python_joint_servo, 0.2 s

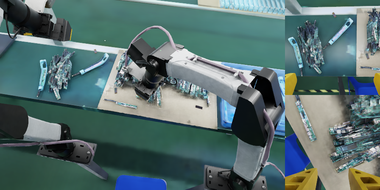R joints 56 113 96 -58 3 -11, 250 51 130, 19 20 -96, 91 -40 10, 36. L joints 14 76 99 -83 5 12, 275 363 329, 51 3 -86, 1 -100 -3, 94. Camera -122 -5 718, 50 10 -86, 18 -98 0
right.servo_j([0.983, 1.966, 1.681, -1.012, 0.056, -0.189])
right.gripper.move(0.036)
left.servo_j([0.239, 1.327, 1.721, -1.443, 0.094, 0.212])
left.gripper.move(0.094)

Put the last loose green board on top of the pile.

right.servo_j([1.056, 2.098, 1.855, -1.055, 0.064, -0.244])
right.gripper.move(0.039)
